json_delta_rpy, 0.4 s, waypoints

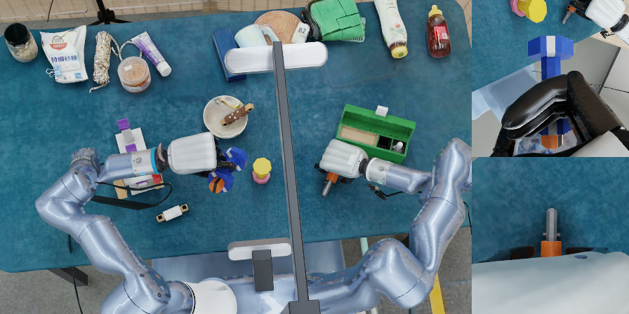R 332 -224 26, -16 9 -98, 52 85 -1, 40, tips -8 92 121, -23 123 145, -25 79 89, -39 79 74, -58 82 68. L 298 56 224, -31 -63 -71, 0 -75 66, 24, tips 3 97 119, 24 117 144, 24 77 86, 39 75 74, 56 75 66. Camera -133 70 1474, 35 -3 -94, -8 -100 0

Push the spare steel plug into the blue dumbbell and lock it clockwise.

{"right": {"position": {"x": 2.1, "y": 0.2, "z": -11.7}, "rotation": {"roll": 0.1, "pitch": 0.1, "yaw": -0.7}, "grip": 0.46, "thumb": {"thumb_x": 0.0, "thumb_y": 0.1, "thumb_z": -0.1}, "index": {"index_x": 0.0, "index_y": -0.4, "index_z": -0.1}, "middle": {"middle_x": 0.1, "middle_y": 0.0, "middle_z": -0.2}}, "left": {"position": {"x": 0.2, "y": -0.1, "z": -0.1}, "rotation": {"roll": 0.0, "pitch": -0.1, "yaw": 0.0}, "grip": 0.00, "thumb": {"thumb_x": 0.1, "thumb_y": -0.4, "thumb_z": 0.6}, "middle": {"middle_x": 0.0, "middle_y": 0.0, "middle_z": -0.1}}}
